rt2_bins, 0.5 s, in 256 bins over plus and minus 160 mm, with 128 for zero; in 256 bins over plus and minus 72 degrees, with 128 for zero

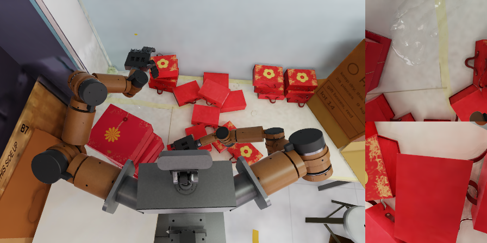R 186 -9 103, 12 -25 -96, -35 -91 20, 144, tips -95 -48 166, -177 -202 122, -155 -226 118, -37 -90 43, -19 -109 34. L 671 196 349, -12 -21 -97, 85 48 -21, 150, tips -95 47 166, -182 207 116, -158 230 113, -37 90 42, -19 109 35. Camera -213 -3 1569, 40 1 -92, -2 -100 -2

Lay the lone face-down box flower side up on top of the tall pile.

0 127 129 122 129 126 131 10 128 128 128 128 128 128 128 128 128 128 128 128 128 128 128 128 128 128 128 128 128 3 128 128 128 128 128 128 128 128 128 128 128 128 128 128 128
